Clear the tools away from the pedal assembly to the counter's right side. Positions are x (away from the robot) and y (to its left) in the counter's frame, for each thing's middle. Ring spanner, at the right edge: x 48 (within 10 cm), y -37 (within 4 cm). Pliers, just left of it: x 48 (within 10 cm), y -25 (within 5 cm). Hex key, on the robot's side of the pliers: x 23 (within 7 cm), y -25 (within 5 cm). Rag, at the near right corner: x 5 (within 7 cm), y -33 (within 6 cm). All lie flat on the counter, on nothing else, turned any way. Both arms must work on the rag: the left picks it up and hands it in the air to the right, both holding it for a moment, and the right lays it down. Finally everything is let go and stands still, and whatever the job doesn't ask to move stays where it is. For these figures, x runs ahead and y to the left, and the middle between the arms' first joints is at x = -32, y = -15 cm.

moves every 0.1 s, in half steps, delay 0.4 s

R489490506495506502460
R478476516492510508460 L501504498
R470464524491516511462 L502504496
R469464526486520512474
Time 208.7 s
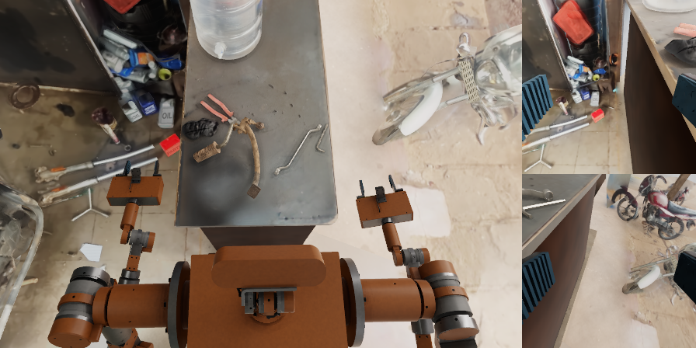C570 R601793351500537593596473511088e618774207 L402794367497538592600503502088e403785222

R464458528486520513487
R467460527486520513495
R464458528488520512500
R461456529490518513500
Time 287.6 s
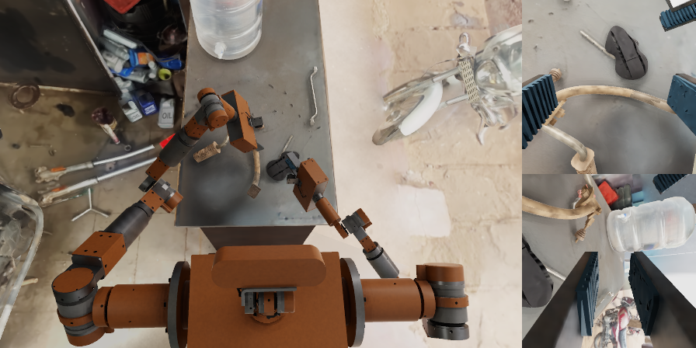C570 R527775364452523585509405530028e620786256 L501762376542590508519500402084e426746330

R514488502479484519514
R512488503479484519500
R512490503479482519500
R512488503479482519500
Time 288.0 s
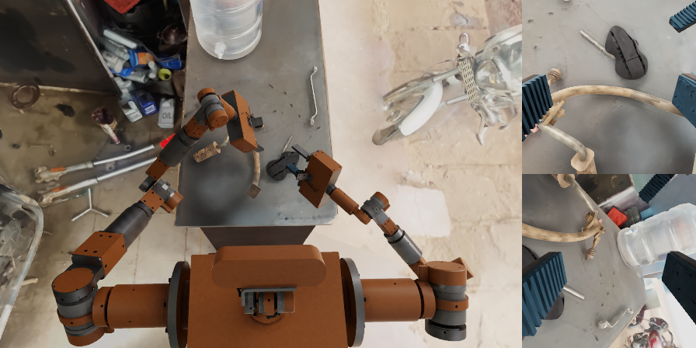C570 R528770363436526572518414548077e637778269 L501762376542590508519500402088e426746330

R514490502479482519500
R512490503479482519500
R514492504479484519500
R512490503479484519500
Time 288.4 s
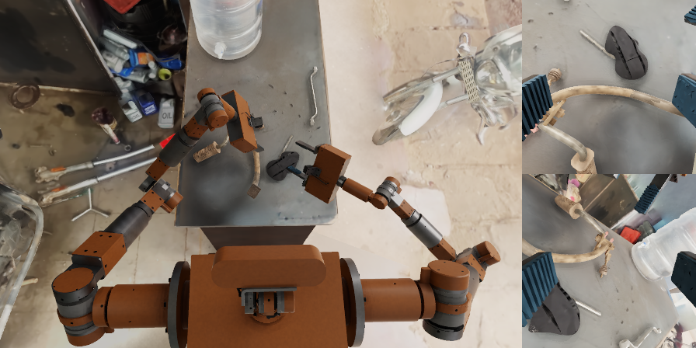C570 R529768362424526559524426563084e650768278 L501762376542590508519500402088e426746330

R511492500479482519500
R509488499478482521500e472532488
R507488499477484523500
R506486501477484523500
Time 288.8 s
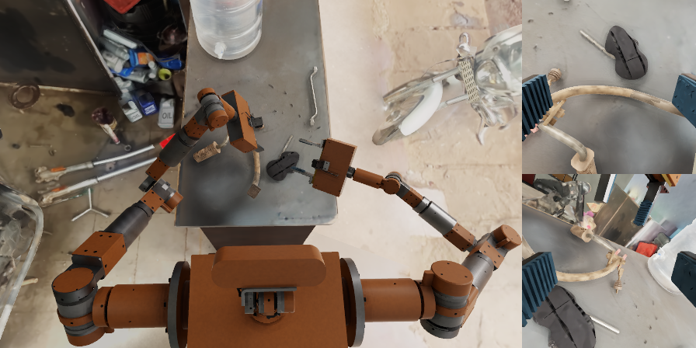C570 R532764362411521541524445580084e660757285 L501762376542590508519500402088e426746330

R506488501478482521500
R508486501478482521500
R509484499478482521500
R509484499481484520500
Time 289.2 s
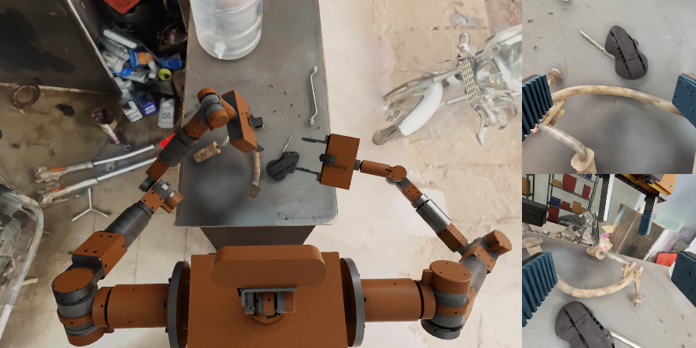C570 R533762361404511524519464591084e655762284 L501762376542590508519500402088e426746330

R508488501481486518500
R506492502486490513500e469518506
R504492502492492509500e471520503
R504490500492494509500
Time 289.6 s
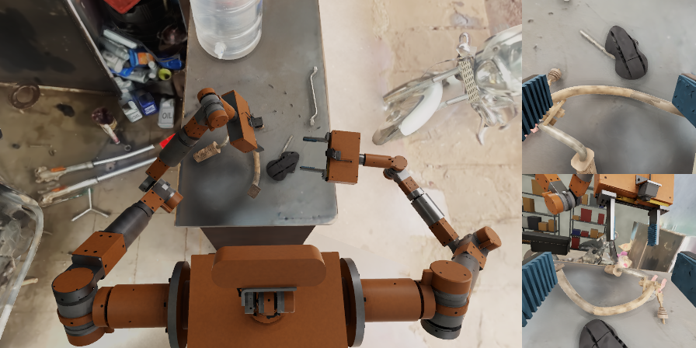C570 R535759360400498509510483598084e650764287 L501762376542590508519500402088e426746330

R504492500490494509500
R504492500490492509500
R504492500492494508500e471516503
R502496501e476516496
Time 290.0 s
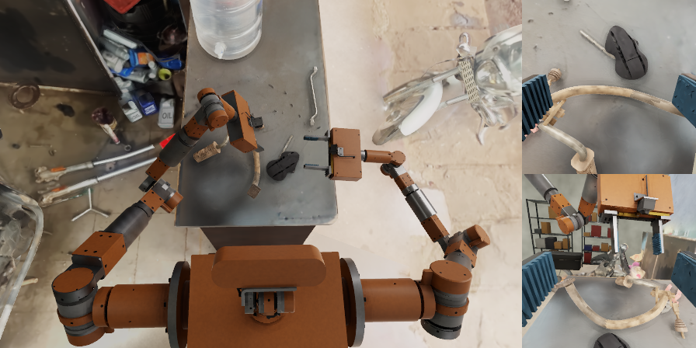C570 R537756360401490502503492600084e645767289 L501762376542590508519500402088e426746330

hold
hold
hold
L510518498498494504500e509504495
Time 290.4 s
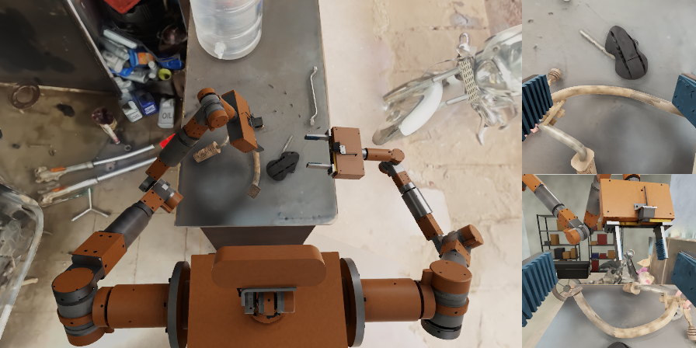C570 R538754360401483498498499600084e641769290 L501762376542590508519500402088e427746330

L533564490491480511500e533514484
L553612477482464521500e557524470
L566636463484458526500e571528461
L565630456491460527500e574526456
L551604459497468523500e563520460
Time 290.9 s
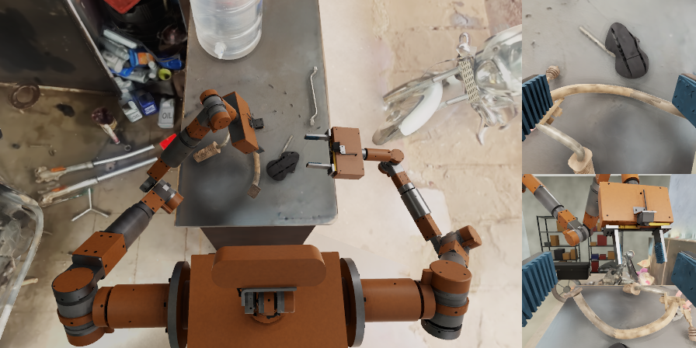C570 R538754360402483498498500600084e640770290 L502766376538592508524499403088e429747329

L532562472501482513500e540512474
L514522488500494504500e516504489
L502504494
hold
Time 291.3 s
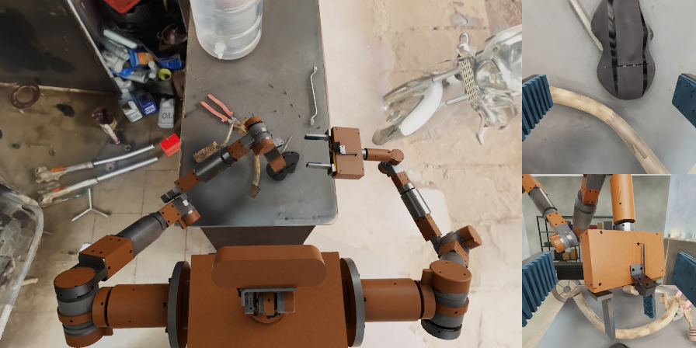C570 R538754360402483498498500600084e640770290 L514793369518598509553498415088e442752322

hold
hold
L504528502e498508495
L507582503e496522483
